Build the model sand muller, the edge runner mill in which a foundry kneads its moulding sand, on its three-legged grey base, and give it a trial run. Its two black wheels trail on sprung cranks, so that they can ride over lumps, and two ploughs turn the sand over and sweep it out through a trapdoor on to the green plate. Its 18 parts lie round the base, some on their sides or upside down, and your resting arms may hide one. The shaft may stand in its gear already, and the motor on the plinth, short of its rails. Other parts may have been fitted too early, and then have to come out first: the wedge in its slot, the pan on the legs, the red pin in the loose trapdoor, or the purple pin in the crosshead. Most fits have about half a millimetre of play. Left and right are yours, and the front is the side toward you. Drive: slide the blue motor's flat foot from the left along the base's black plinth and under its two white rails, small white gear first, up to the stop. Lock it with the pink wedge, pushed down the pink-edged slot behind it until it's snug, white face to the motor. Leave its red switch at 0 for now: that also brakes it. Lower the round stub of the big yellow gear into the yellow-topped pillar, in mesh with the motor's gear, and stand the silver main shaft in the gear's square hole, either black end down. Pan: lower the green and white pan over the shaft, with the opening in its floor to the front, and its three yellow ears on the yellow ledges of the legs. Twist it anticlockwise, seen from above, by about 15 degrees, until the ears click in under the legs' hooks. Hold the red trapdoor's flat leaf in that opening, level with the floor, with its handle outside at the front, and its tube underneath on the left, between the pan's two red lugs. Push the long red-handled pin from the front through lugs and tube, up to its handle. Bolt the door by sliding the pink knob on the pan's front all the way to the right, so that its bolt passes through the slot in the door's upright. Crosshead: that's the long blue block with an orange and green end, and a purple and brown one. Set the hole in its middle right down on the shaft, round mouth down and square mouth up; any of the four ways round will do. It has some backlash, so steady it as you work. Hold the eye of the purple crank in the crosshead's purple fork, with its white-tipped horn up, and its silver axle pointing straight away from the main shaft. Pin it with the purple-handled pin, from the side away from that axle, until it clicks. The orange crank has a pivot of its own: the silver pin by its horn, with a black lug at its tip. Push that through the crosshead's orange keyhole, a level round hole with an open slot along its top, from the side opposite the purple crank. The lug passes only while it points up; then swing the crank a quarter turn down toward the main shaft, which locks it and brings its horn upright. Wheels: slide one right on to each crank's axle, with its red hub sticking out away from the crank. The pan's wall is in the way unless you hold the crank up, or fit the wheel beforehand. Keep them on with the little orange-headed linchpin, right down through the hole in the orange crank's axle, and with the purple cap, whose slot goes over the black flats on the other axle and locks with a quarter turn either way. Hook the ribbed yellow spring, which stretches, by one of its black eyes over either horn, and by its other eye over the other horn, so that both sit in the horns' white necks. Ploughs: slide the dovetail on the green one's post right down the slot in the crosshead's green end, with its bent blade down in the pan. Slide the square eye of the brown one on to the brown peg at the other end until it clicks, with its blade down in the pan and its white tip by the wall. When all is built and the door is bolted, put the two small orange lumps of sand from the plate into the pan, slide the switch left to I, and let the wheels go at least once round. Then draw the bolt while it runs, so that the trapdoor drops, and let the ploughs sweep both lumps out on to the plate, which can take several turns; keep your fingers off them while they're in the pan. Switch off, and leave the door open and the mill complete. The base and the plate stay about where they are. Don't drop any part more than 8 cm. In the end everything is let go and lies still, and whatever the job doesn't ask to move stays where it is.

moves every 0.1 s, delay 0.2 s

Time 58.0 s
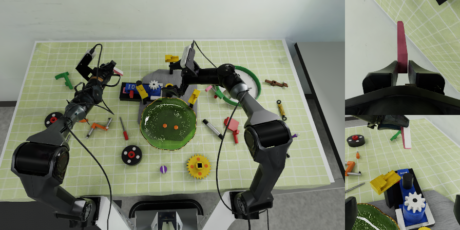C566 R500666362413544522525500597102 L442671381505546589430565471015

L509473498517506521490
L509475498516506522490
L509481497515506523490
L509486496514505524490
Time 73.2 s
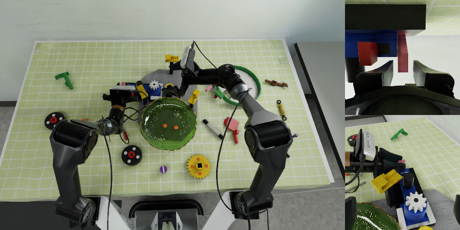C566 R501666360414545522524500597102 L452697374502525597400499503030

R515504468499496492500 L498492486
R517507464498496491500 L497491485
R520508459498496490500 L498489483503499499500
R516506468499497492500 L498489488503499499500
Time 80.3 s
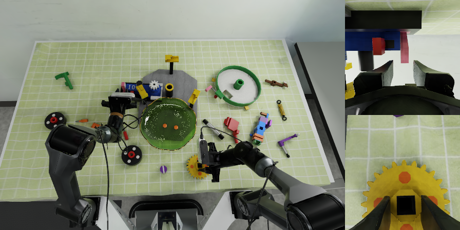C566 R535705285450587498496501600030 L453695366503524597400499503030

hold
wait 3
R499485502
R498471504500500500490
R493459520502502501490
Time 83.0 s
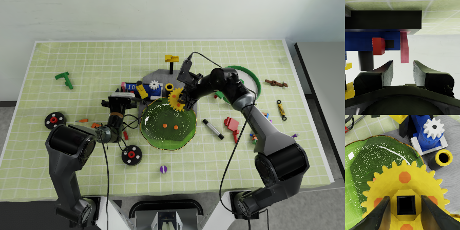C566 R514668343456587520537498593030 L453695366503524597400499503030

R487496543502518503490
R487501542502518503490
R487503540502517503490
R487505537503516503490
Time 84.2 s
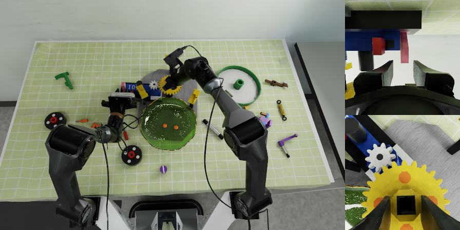C566 R504683367466589530571504570030 L453695366503524597400499503030

R497494510506502502490
R497495509505502502490
R497496509505502502490
R497495508505502502490
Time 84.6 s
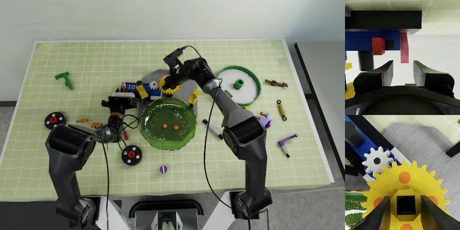C566 R504684369466589531572503569030 L453695366503524597400499503030

R498492507505501502490
R498489507505501502490
R498489506504501502490
R498489506504501502490
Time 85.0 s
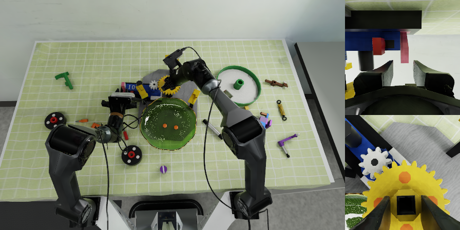C566 R503686369466588532573503568030 L453695366503524597400499503030

R498490506504501502490
R498490505504500502490
R499491504503500501490
R500492502
R500493501
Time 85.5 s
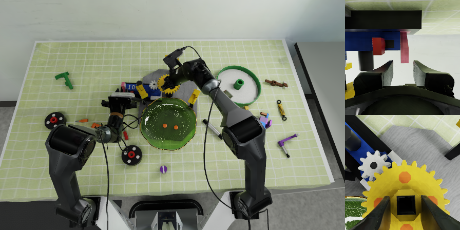C566 R503685370465587534573503568030 L453695366503524597400499503030

R500494501
R500494501
R500496501
hold
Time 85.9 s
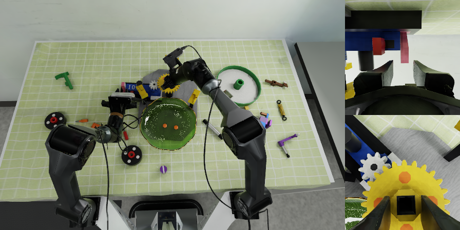C566 R503684370465587535573502568030 L453695366503524597400499503030

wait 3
R502503499500501500490
R504506499501502499490
R504507499
R502507500
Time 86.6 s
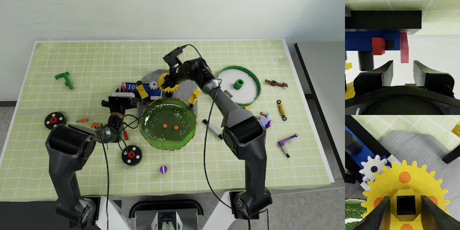C566 R503683371465587536573502568030 L453695366503524597400499503030

R500505500
R499503500
R499503499
R499503499
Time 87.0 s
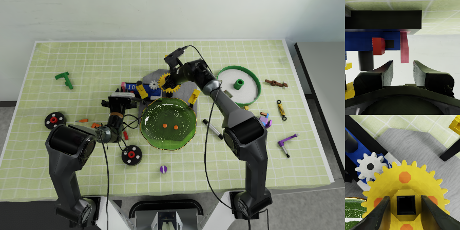C566 R504684371466587537574501567030 L453695366503524597400499503030

R499503499
R500502500
hold
hold
R500502500
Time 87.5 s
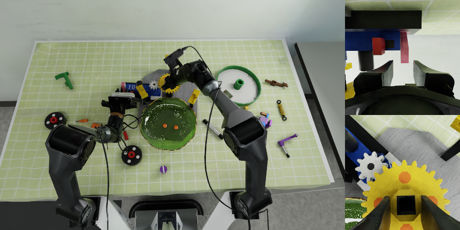C566 R504685371466587537574501567030 L453695366503524597400499503030

R500504500
R500505501
R500506501
R500508501
R500510500
R500512500
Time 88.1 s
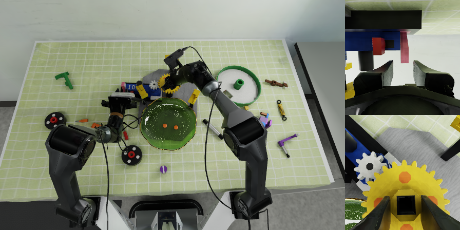C566 R504686371466586537574500567030 L453695366503524597400499503030

R500513500
R500511500
R500512500
R500513500
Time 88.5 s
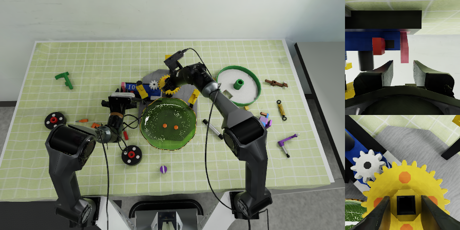C566 R504688371466586538575500566030 L453695366503524597400499503030

R500513500
R500514499498499499490
R501515498497499499490
R501514498497499499490
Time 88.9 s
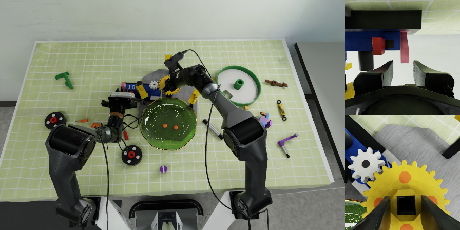C566 R504689371466586538575500566030 L453695366503524597400499503030

R501515497496499498490
R502516496496499498490
R502516495496500498490
R502514495496499498490
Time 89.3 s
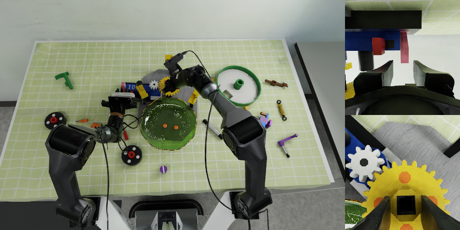C566 R504691371466586538575500566030 L453695366503524597400499503030

R502514496496499498490
R502514495496500499490
R502514495496500498490
R502514496496499498490
R502513496496499499490
R502512496496500499490
R502512496497500498490
R502511496497500498490
R502511496497500499490
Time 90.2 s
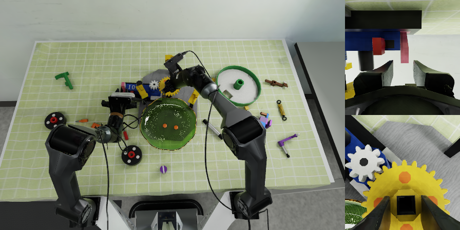C566 R504691371466586537575500567030 L453695366503524597400499503030

R500503499499500500490
R499496501501500501490
R499497501501500501517
R499498501501500500517
R499498501501500500513
R499494501
R499494501
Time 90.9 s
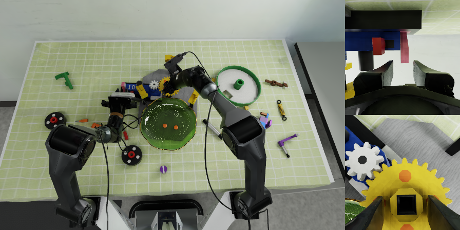C566 R504692370467587537575501567045 L453695366503524597400499503030

R499493501
R499494501
R499494501
R499494501
R499495501
R499495501
R499495501
R499495502
R500496502
R500496502
R500496501
R499496501
R499497501
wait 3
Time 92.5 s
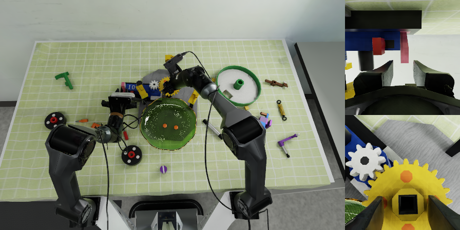C566 R504692370466587537574500567045 L453695366503524597400499503030

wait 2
R504490497
R508480493
R512469490
R515464487
R520458485496500499500
R522451484496499499500
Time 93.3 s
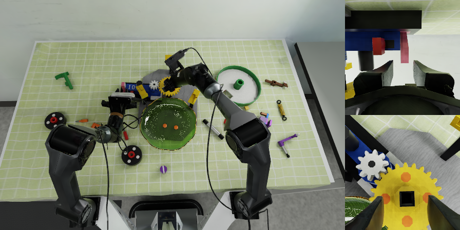C566 R505683369465585539574500567045 L453695366503524597400499503030

R530461481497498499500
R535475477497497499500
R537488476496496500500
R537503474495496500500
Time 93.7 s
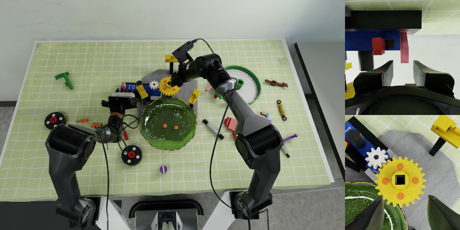C566 R512668365465586538574500568045 L453695366503524597400499503030

R536511472496496500500
R535515472497496501500
R532517474498497502500
R531518474
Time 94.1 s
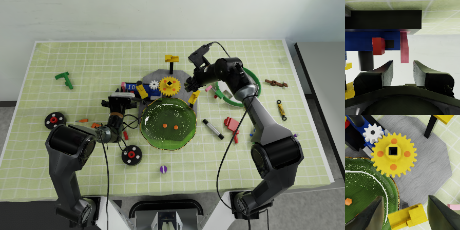C566 R525667357464587534571502570045 L453695366503524597400499503030

R529519474
R527521473500499502500
R525523473500500503500
R523525472501500503500
